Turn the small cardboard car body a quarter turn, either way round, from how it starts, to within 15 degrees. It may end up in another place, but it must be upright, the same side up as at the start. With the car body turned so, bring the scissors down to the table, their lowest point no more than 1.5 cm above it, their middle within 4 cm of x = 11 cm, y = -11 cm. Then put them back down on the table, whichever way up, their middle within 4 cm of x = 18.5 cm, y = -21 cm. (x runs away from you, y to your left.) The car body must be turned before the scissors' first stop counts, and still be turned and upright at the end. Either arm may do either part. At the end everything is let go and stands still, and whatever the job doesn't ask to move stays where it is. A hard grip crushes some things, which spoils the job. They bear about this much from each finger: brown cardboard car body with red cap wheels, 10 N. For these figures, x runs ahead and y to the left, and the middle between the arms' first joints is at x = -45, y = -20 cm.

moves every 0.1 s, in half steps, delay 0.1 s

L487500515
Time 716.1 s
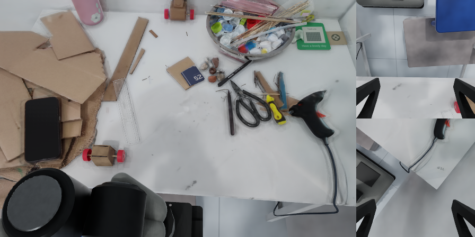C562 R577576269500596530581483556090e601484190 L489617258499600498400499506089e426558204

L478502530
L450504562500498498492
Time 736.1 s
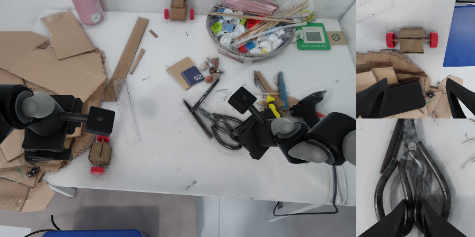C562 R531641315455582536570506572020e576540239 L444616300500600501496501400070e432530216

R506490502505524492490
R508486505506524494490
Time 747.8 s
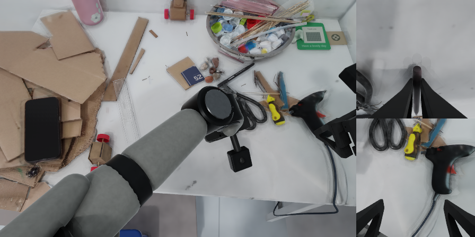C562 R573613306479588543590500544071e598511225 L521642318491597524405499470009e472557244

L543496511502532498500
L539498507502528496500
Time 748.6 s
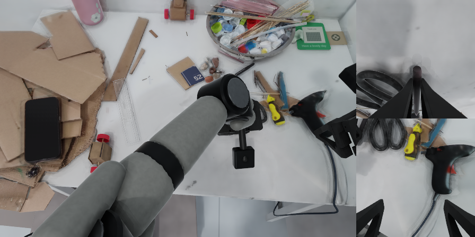C562 R573613306479588543590500544071e598511225 L529642321497596526400499492009e482556246

L506506498
L506506498
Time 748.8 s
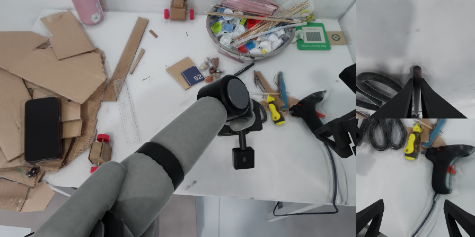C562 R573613306479588543590500544071e598511225 L529643320497596526400499492009e482556246

L506506498
L506506498
L506504498
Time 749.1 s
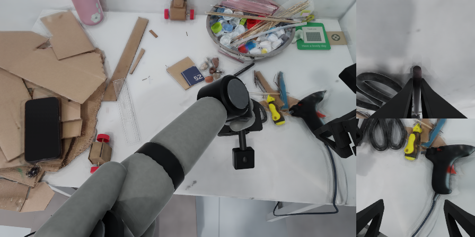C562 R573613306479588543590500544071e598511225 L529643320498596526400500492009e482556246

L504502498
hold
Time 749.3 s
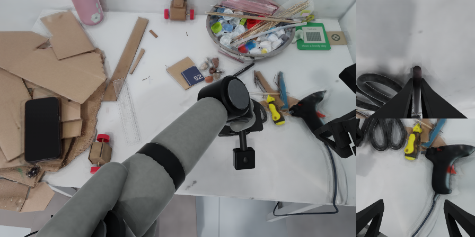C562 R573613306479588543590500544071e598511225 L529643320498596526400500492009e482556246

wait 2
L500502498500500500507
L500502498500500500507
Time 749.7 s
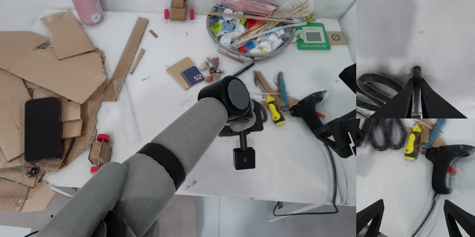C562 R573613306479588543590500544071e598511225 L529643320498596526400500492010e482556246

L498502498500500500506
hold
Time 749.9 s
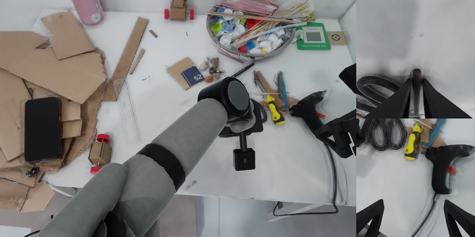C562 R573613306479588543590500544071e598511225 L529644320498597526400500492015e482556246

hold
L502498502
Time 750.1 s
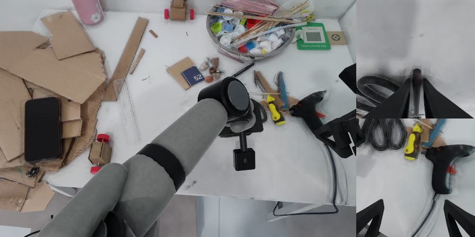C562 R573613306479588543590500544071e598511225 L529644320498597526400500492015e482556246

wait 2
L500484500
L500470498
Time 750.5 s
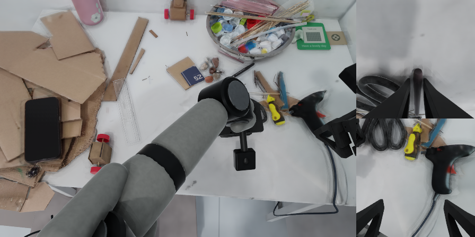C562 R573613306479588543590500544071e598511225 L530643320499597526400501492015e482556246

L488452497500498502508
L472444498500496504508
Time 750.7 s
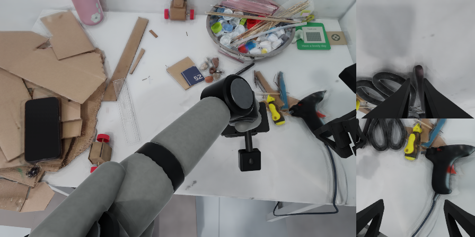C562 R573613306479588543590500544071e598511225 L532640318501597525400503494017e480555246

L445432494502490506528
L425424486502488506525
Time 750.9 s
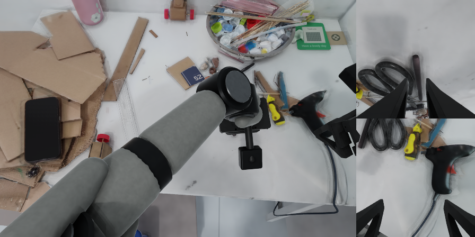C562 R573613306479588543590500544071e598511225 L530634317501597525400503492027e475552246

L394432482500484506526
L372440483500480506514
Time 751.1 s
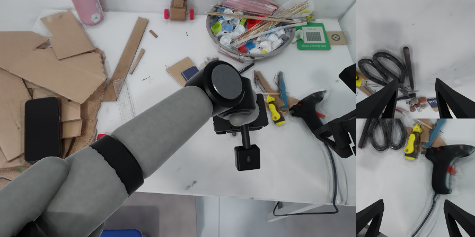C562 R573613306479588543590500544071e598511225 L525626315500597525401503489047e467548243

L366454480500482506514e404460453
L366460478500482504509e412462448
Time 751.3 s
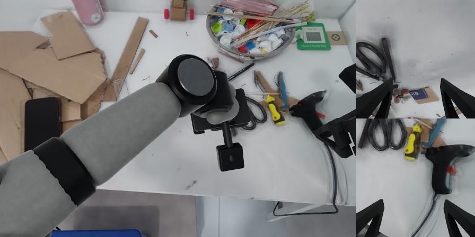C562 R573613306479588543590500544071e598511225 L513621313498597526401502484058e457543240

L384468481500484502510
L400474483500486504506
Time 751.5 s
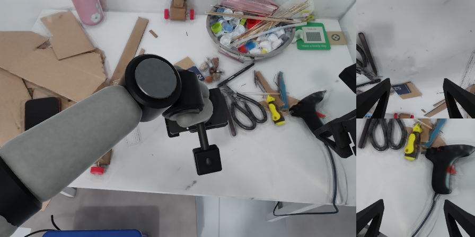C562 R573613306479588543590500544071e598511225 L502617310496597525402501479065e450539235

L439476493502492502505
L464484495500494500500
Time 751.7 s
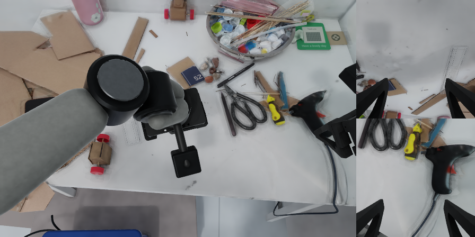C562 R573613306479588543590500544071e598511225 L493615309494597525403500475069e445536231

L482494495
L492498497
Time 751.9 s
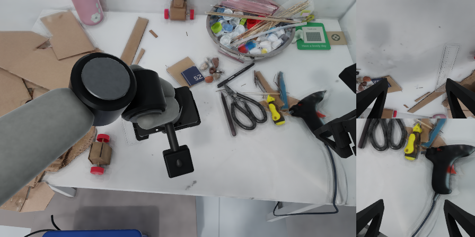C562 R573613306479588543590500544071e598511225 L490613309494597525404501473070e444535230

hold
hold
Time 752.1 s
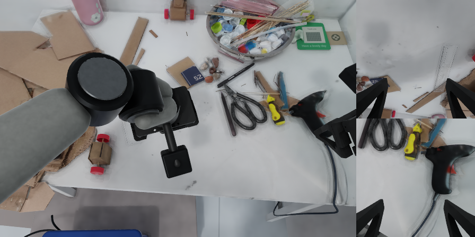C562 R573613306479588543590500544071e598511225 L490613309494597525404501473070e443535230

hold
hold
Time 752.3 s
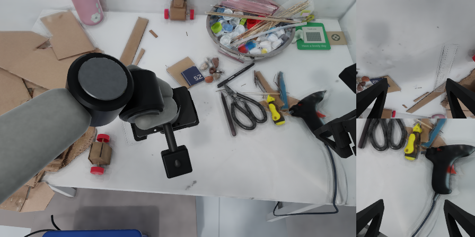C562 R573613306479588543590500544071e598511225 L490613308494597525404501473070e443535230

hold
hold
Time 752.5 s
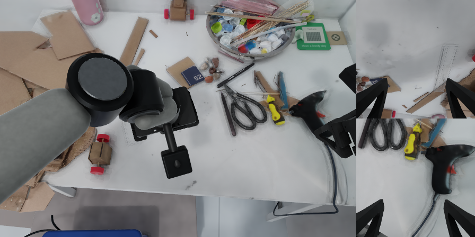C562 R573613306479588543590500544071e598511225 L490613308494597525404501473070e443535230

hold
hold
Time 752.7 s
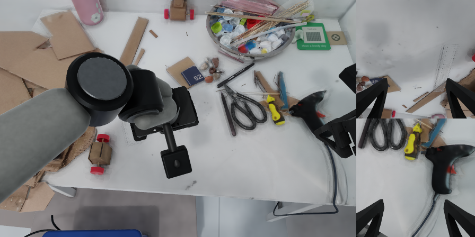C562 R573613306479588543590500544071e598511225 L490613308494597525404501473070e443535230

hold
hold
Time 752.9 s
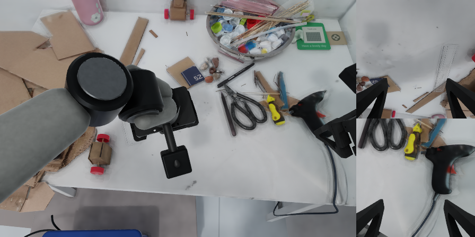C562 R573613306479588543590500544071e598511225 L490613308494597525404501473070e443535230

hold
hold
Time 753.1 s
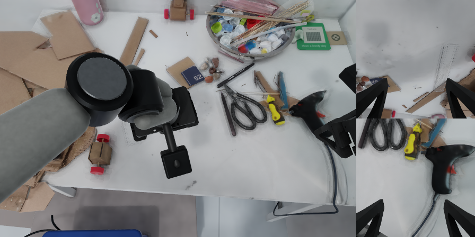C562 R573613306479588543590500544071e598511225 L490613308494597525404501473070e443535230

done
